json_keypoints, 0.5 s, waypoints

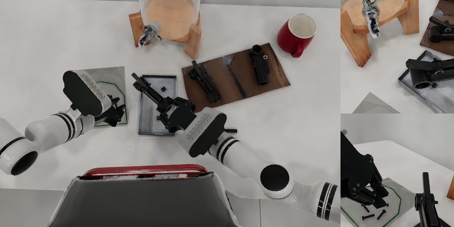R 341 -9 82, 62 59 -52, 73 -68 10, 30. L 350 114 77, 48 -37 -79, -75 -65 -15, 17. Camera 105 -15 796, 29 0 -96, -1 -100 0
{"right": {"points": [267.0, -79.5, 144.4, 323.2, 8.3, 80.0, 359.6, -25.5, 84.9]}, "left": {"points": [292.1, 158.9, 172.7, 336.3, 102.5, 74.7, 363.5, 126.3, 80.1]}}

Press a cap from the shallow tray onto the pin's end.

{"right": {"points": [240.4, -147.2, 149.5, 325.0, -79.9, 96.4, 337.6, -94.4, 101.9]}, "left": {"points": [302.7, 126.6, 181.7, 329.5, 79.8, 72.9, 361.8, 96.7, 79.9]}}
